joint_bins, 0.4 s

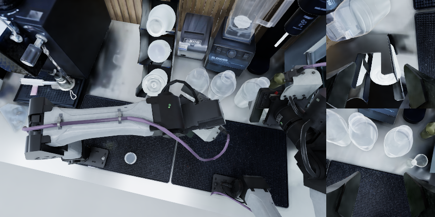R joints 9 49 60 -46 -1 -4, 252 -267 267, 81 16 -57, 22 -97 5, 72. L joints -70 104 95 -56 -27 48, 233 -34 200, 55 -20 -81, -75 31 -59, 80. Camera 17 -15 740, 31 7 -95, 21 -98 0

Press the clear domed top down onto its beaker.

155 141 109 165 144 133 210 132 114 121 124 131 106 236
